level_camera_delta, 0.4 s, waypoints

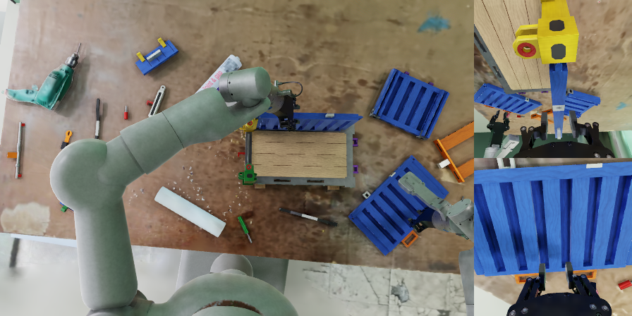R 515 1096 -41, 0 100 0, 74 0 67, 28. L 142 924 220, 50 87 -2, 2 1 100, 30. Camera 1150, 0 99 12, 100 0 0

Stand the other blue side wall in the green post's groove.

R500534501500500500499 L500500500500500500501
